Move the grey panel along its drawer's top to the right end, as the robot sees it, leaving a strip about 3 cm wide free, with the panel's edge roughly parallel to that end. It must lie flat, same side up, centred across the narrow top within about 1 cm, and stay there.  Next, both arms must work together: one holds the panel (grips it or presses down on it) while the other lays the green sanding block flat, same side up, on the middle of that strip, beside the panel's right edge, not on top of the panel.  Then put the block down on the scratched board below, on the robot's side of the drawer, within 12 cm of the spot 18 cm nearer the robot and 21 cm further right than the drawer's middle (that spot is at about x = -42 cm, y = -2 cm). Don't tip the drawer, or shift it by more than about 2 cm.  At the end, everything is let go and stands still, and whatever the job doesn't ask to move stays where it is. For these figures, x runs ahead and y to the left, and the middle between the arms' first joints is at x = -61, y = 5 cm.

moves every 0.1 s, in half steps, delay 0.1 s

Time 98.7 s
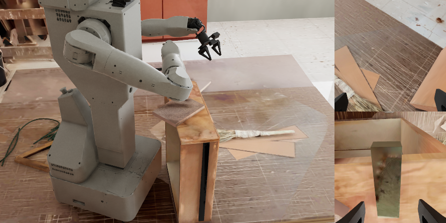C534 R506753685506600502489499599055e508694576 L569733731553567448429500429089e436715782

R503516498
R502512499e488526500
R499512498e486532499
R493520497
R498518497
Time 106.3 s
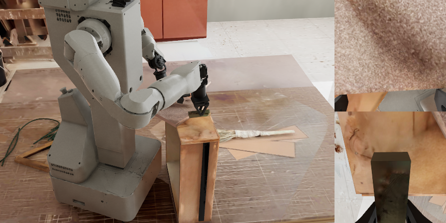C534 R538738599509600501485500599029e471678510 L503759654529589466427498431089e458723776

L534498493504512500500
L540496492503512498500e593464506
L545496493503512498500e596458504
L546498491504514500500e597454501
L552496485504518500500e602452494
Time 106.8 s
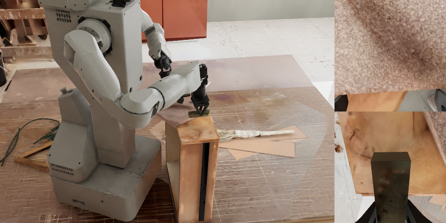C534 R538738599509600501485500599029e471678510 L507759652524591466420499439089e476717777

L557496482504520500500e607448491
L559494478504522500500e614442486
L563494476506526501500e622432481
L569494474507528500500e632420478
L572494472507530500500e641410470
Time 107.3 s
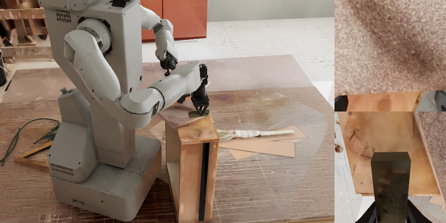C534 R538738599509600501485500599029e471678510 L512760649520592465415499447089e489711775

L578494466507532500500e650400464
L583494463510536501500e659390456
L588494460510538501500e663380449
L593494457512540500500e670370440
L598492454512544500500e675360433
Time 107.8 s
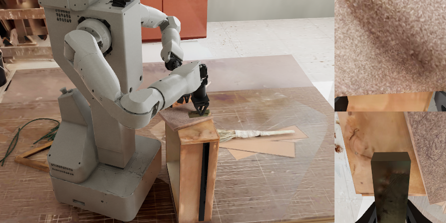C534 R538738599509600501485500599029e471678510 L515760645515592464410498456089e501706773

L603492451511546498500e672358429
L609492447511548498500e669358424
L614492444510550496500e666358419
L614492442510550496500e658364417
L613490440509550495500e651370414
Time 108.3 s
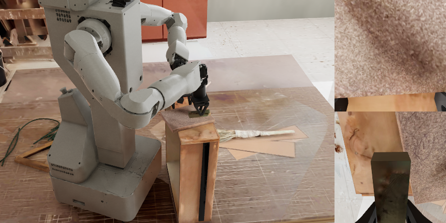C534 R538738599509600501485500599029e471678510 L519761642510593464406497465089e510700769

L608490436509546495500e642380410
L606490435509542495500e633390411
L598490438509536495500e623400413
L500500500500500500500
L500500500
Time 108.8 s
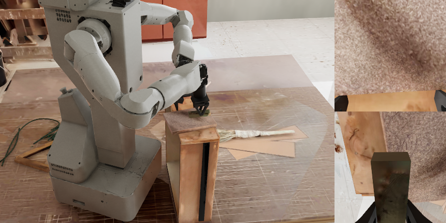C534 R538738599509600501485500599029e471678510 L523760637506593463404496474089e518695764

L510492501
L509494499
L503498498
Le494508501
Le494510501
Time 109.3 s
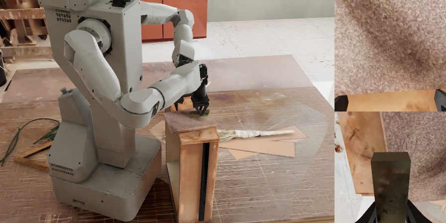C534 R538738599509600501485500599029e471678510 L523759637506593463403497474089e519694764

R499510494500498500490 L501498502500498496500
R500520488500496500490 L501498502501498490500
R496540479499492503490 L499498503501500494500
R497552472498490504490 L493496500e520470497
R498560462499488506490 L498498501e521466496
R496564463499488506490 L506488499e520468497
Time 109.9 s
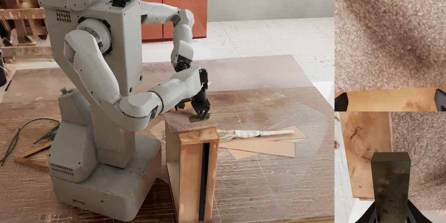C534 R539744597510599502477500597029e469682509 L522760638509593465404499474089e520693764

R492562468499490506490 L513484494
R493554476500492504490 L507492496
R494542490 L498500501
R493536497
R494520509e509496504 L499500498
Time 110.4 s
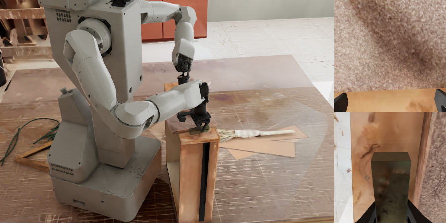C534 R538757592507600503470500595029e464688509 L524758637511593464404501474089e522689764

R492508514e514488503 Le508490498
R497498514 L500500496e510490494
R495498519 L505496492
R494498520 L511492484
R491498520 L507496484
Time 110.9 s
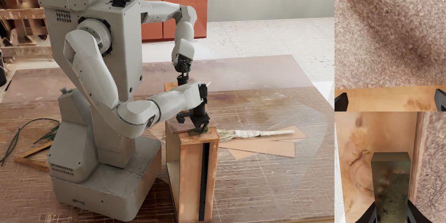C534 R537759594507600502471500596029e466687509 L523759638510593465404500473089e523688763

R494498518500502500490 L509498485
R494498518501504502490 L515494486499504498500
R498498515504506502490 L523494488497506499500
R499498514505506504490 L526494489496508498500
R501498513507508503490 L528494488496508498500
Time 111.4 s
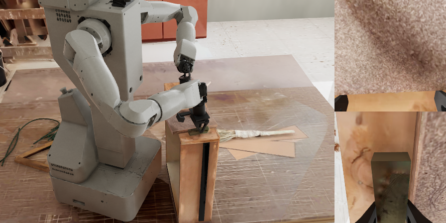C534 R538758593508600498474504597029e467687510 L525759637508594466403499477089e524687762

R502498515506508501490 L528494488498508497500
R501500513506508501490 L529494487498506497500
R502500511507506503490 L527494483496506498500
R501500509507506503490 L526494482495506496500
R500502507505506504490 L525492480495506496500
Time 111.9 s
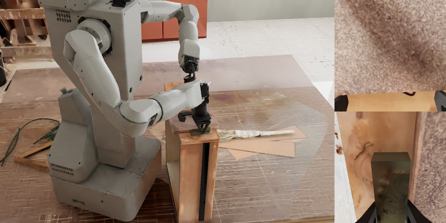C534 R540758592508600498481504598029e467686510 L530759636505594465401499483089e526685761

R500502488505504504490e487510494 L518494480495504496500
R503500470e476506487 L515494479
R500480462 L509496476
R500454462 L506496475
R501430490501502497490 L504496476
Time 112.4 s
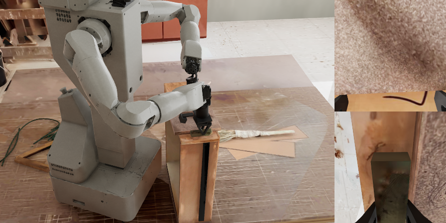C534 R540757588505600501482500598029e465686509 L532759633505593464401500486089e528685759

R500416523499502494490 L505498478
R493428554499500494490 L503498486
R488442576501498494490 L502498492
R488462561 L501498494
R490476541501500497490 L502498496e507492496
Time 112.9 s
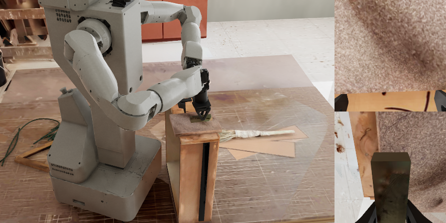C534 R539740596509600501484500599029e469678508 L533759630506593463401501486089e529686756

R496488517 L502498496e507492496
R498494501 L504496495
R501498494 L504498495
R501498494
hold
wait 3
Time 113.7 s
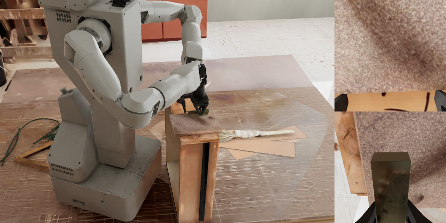C534 R538739601510599502483500599029e471678510 L533759630506593463401500486089e530685756

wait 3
L501498497
L501498494
L500486500500502500500
L499476506
R501504490 L500466507497504499500
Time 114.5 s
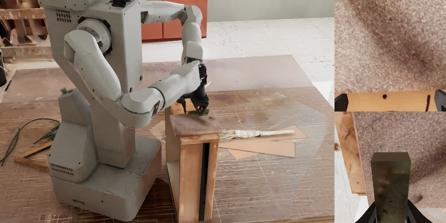C534 R538738601510599502484500599029e471678510 L533758629506593463401501486089e530685756

R501508478499500503490 L495462503496504500500
R500514465 L500472496492500498500
R501520455 L499480479486500497500
R500522453500500504490 L494492464483500499500
R498526452 L493500458480500498500
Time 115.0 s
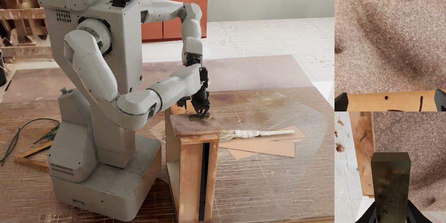C534 R538740594509600501483500599029e467678507 L534750626507589454401501487089e530683757

R500526458e471516487 L491516463483502499500
R498528462 L490526469486502499500
R496532470500502504490 L493528485489500502500
R498530478 L490528499494502501500e481530507
R500520488 L491522505e482526509
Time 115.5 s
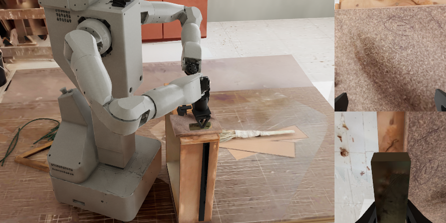C534 R538745584507600501485500599029e461680504 L534752617509580441401501487089e530687755

R498520497 L490524511
R497522499 L490524513
R496524500 L497516511
R496518500 L498512508
R497516502 L496514512
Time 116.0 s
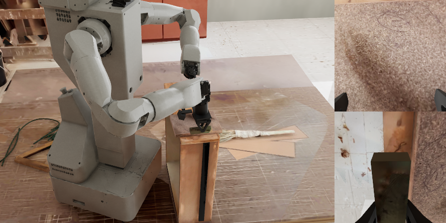C534 R539749583507600501485500599029e460682504 L533755617508580440401501488089e528691756

R498516501 L494518513e486514511
R498518501e503498501 L495520515e484516512
R498514501e503496501 L492522517
R500506500 L492518514
L492518514
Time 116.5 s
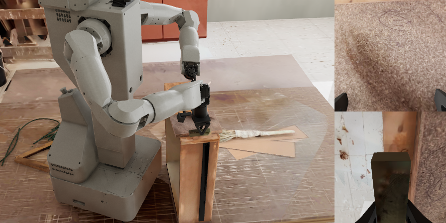C534 R538752582506600501485500599029e460683504 L533756617509578438401502488089e526692757

L492518514505500504500
L492518514505500504500
L492518514507500503500
L493518516506500501500
L492518514507500503500
L492518514507500503500
R499510503 L492520514507500503500
R499520506 L492522514507500503500
R498526504 L492524514507500503500
R495526508 L493524516507500503500
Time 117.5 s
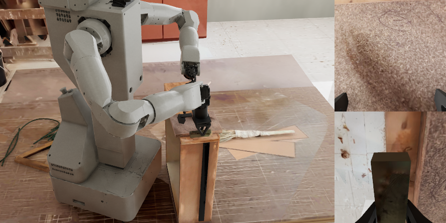C534 R539754582507600501485501599029e460683505 L533756617509578438401502488089e526692757

R496520505 L493526516507500503500
R498516504 L493526516507500503500
R497516502 L493524516507500503500
R497514502 L493524516507500503500
R497514502 L493526516507500503500
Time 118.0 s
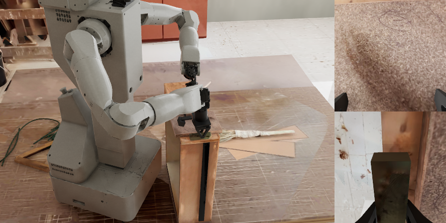C534 R539758582507600501485500599029e460686505 L533756617509578438401502488089e526692757

R498512504 L493526516507500503500
R498508504 L494526518507500503500
R498506504 L494526518507498503500
L493526516507498503500
R498502501 L493526516507500503500
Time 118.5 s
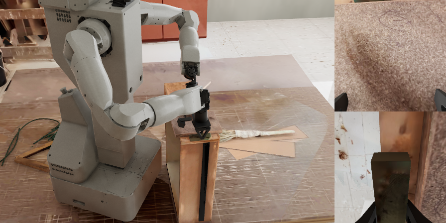C534 R539759583507600501485500599029e460687506 L533756617509578438401502488089e526692757

R497502502 L493526516507500503500
R497502502 L492526517507500503500
L493526519507500503500
L492526517507500503500
L493526516507500503500
R498502501500500500514 L492524517507500503500
R498502501500500500510 L493524516507500503500
R500502500500500500508 L492526517507500503500
L493524516507500503500
L492526517507500503500
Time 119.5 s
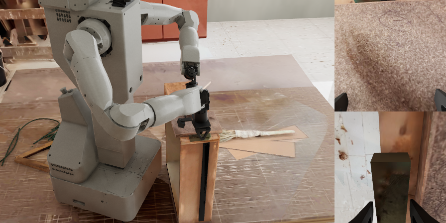C534 R539760583507600501485500599038e460687506 L533756617509578438401502488089e526692757

L492526517507500503500
L492524517507500503500
L493526516507500503500
L492524514507500503500
L491524515507500503500
L492526517507500503500
L492526517507500503500
L492526517507500503500
L492524517507500503500
L491524515507500503500
L491526515507500503500
L491526515508500505500
L492526517507500503500
L493526516507500503500
L492526517507500503500
R500500500500500500477 L492524517507500503500
R500500500500500500477 L492526517507500503500
R500498500500500500487 L492526517507500503500
R500500500500500500487 L492524517507500503500
R500500500500500500487 L492526517508500505500
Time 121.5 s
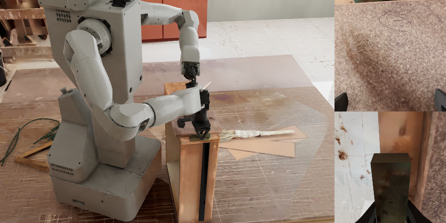C534 R539760583507600501485500599029e460686505 L533756617509578438401502488089e526692757

L491524515507500503500
L493526516507500503500
L492526517507500503500
L492524517507500503500
R500482500 L492524517507500503500
R499464498 L492526517507500503500
R485446495500504500490 L491526515508500505500
R473436491499510498490 L491524515507500503500
R438454479499522498490 L492512514507500503500
R409476474499530498490 L494498513507500503500
R380496473500536500490 L493484511507500503500
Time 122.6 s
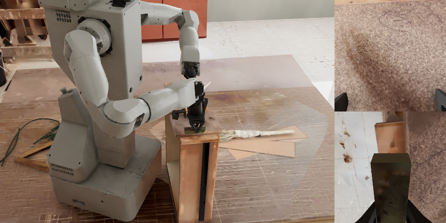C534 R530749582508600501495500600029e454681501 L533756617509578438401502488089e526692757

R366510472499538503490e380524466 L494470509507500503500
R361522473500542504490e374530471 L493462516
R352532476502548503490e366524477 L496456521499500498500
R362564482502552503490e379528487 L495462538
R382594488499554503490e400538498 L494470548500500500500
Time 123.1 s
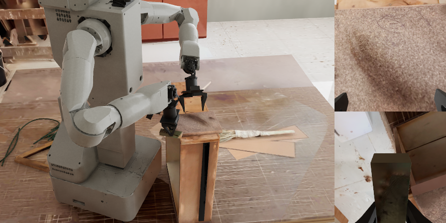C534 R502752577508600499529499596029e431685495 L532749620508579439401501487089e525689760

R419628498499554503490e440560513 L494470551
R441646515502552503490e466576525 L494470551497500499500
R454662521502554503490e479588534 L496474543
R460674522500556504490e484598543 L497482537
R460682527500556504490e485602549 L498490520
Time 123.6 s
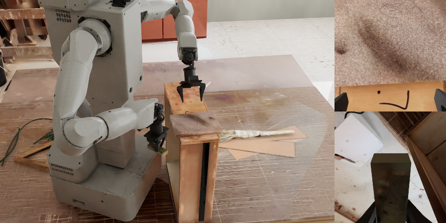C534 R489775576506600496561500579029e419696497 L530742631508578438401500487089e518682771

R459688530499558503490e485606556 L498496508
R463692527499558503490e484606562 L494498501
R461692529499558503490e483606567 L494500501
R464690529501556502490e483604572 L494500501
R466684533502552503490e483602576 L496500500
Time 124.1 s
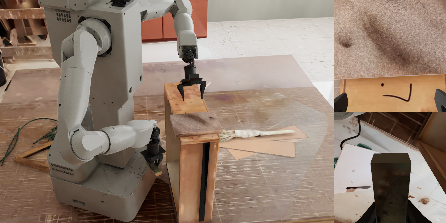C534 R484809580504600494586500551029e416714507 L531741633509578439401501486089e517681773

R472678534503546505490e485598582 L494500501
R476666538503542505490e488594587 L494500501
R482654539505538504490 L495500503
R485640540505532504490 L497500502
R489632535505530504490 L497500502
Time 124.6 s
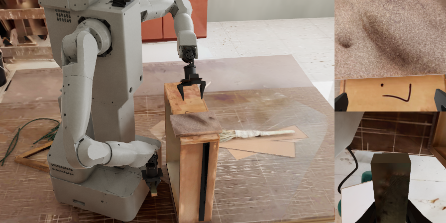C534 R481848586502600495599499517029e414735526 L531741632509578438401501486089e517681773

R493630535507530503490 L497500502
R496626535506530501490 L497502502
R494624536505528504490 L497500502
R490612537505522504490 L497500502
R493604535504518502490
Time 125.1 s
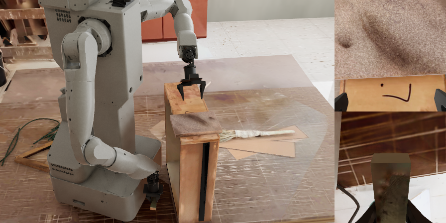C534 R482879591501600498600499492029e416749548 L531741632509578438401501486089e517681773

R495588526504512502490 L497500502
R497576523504508502490 L497500502
R502566518
R504560514
R503546512
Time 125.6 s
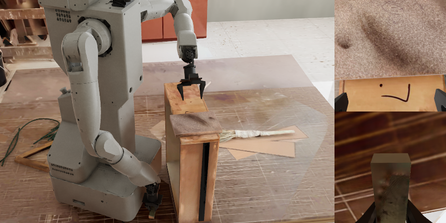C534 R479901594500600500599500484029e423756569 L530741632509578438401500487089e517681773

R508534514
R512516512
R510504505
R510498508
R504498500
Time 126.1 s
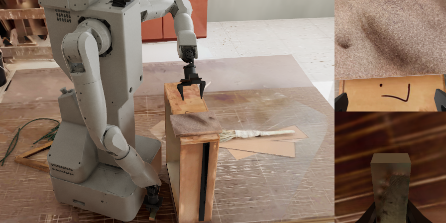C534 R480907598499600501599501484029e429758581 L530741632509578438401500487089e517681773

R503498498
R502500496
R502500496
R504498500
R503498498
R503500498
R503500498
R504498500
R503498498
R503498498
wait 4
R502506499
R503512498
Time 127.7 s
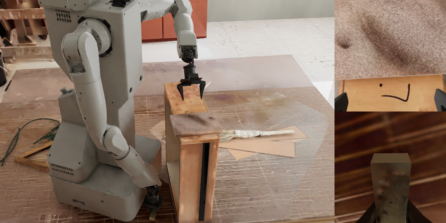C534 R480907597500600501599501484029e429758581 L530741632509578438401500487089e517681773

R502512496
R503508505
R505510511
R506510510
R506508506
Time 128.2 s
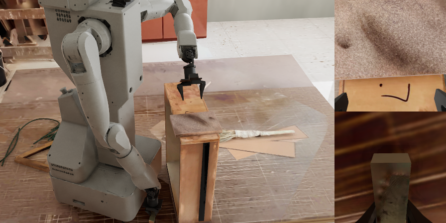C534 R480910595499600500599501484029e433758585 L530741632509578438401500487089e517681773

R506504506
R500500500500500500490
R500500500
hold
hold
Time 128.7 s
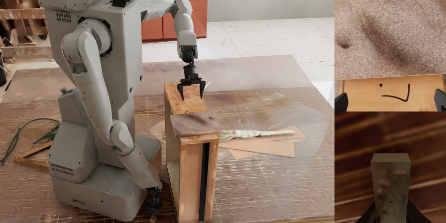C534 R481910596499600500599501483029e435757589 L530741632509578438401500487089e517681773

hold
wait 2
R500500500500500500524
R500500500498500501524
R500500500500500500518
hold
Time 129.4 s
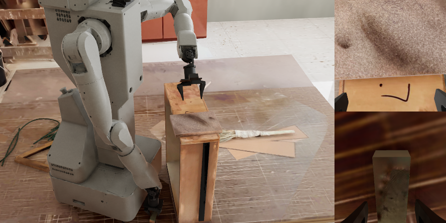C534 R480910596499600500599501483050e435757589 L530741632509578438401500487089e517681773

hold
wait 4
R501486502
R500474500
R495460491
R484454477
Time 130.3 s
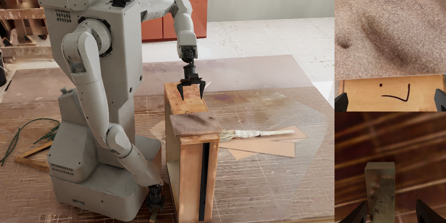C534 R484906599501600502599499483051e431757582 L530741632509578438401500487089e517681773

R483450475
R489448486
R494456490
R496466493
R494482499
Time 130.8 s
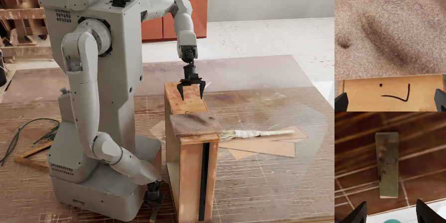C534 R481894594500600500598500482051e420755564 L530741632509578438401500487089e517681773

R496496498
R495502496
R495502496
R496500498
R494502499
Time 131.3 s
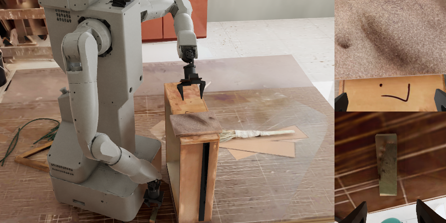C534 R482892594500600501598500482051e419755562 L530741632509578438401500487089e517681773

R494502499
R496502498
R496500498
R496500498
R496502498
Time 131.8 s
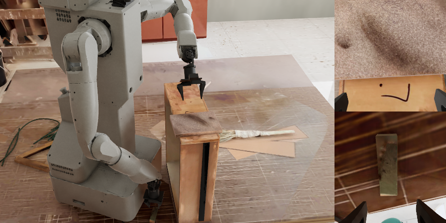C534 R482892595500600501598500482051e419755562 L530741632509578438401500487089e517681773

R496502498
R496502498
R496500498
R496500498
R496502498
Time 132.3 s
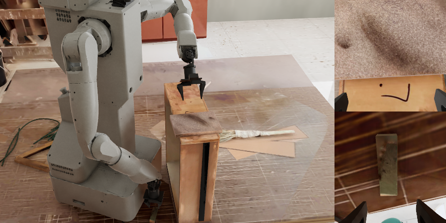C534 R482892595500600501598500482051e419755562 L530741632509578438401500487089e517681773

R496502498
R496502498
R496500498
hold
R496502498
R496502498
R496500498
R496500498
R496502498
R496502498
R496502498
R496500498
R496500498
R495502496
R496502498
R496502498
R496500498
R496500498
R496502498
done
